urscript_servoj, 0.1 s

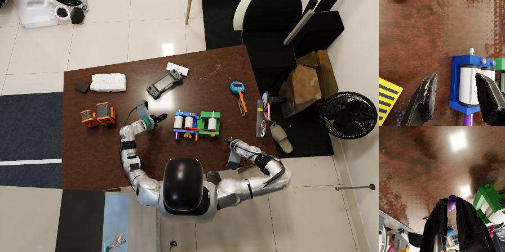R joints -64 -91 81 -26 -44 -14 35, 244 -203 61, 38 10 -92, 24 95 20, 8. L joints -46 41 4 25 -80 72 8, 375 143 81, 56 -56 -61, -8 -77 63, 49. Camera 1 -12 1078, 31 2 -95, 1 -100 -1
servoj([-1.1151, -1.5821, 1.4057, -0.4540, -0.7730, -0.2527, 0.6092]) # right
rq_move(227) # right
servoj([-0.8088, 0.7212, 0.0779, 0.4278, -1.3973, 1.2497, 0.1346]) # left
rq_move(95) # left

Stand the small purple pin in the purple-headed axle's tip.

servoj([-1.1675, -1.5856, 1.3561, -0.3572, -0.5524, -0.3261, 0.5592]) # right
rq_move(255) # right
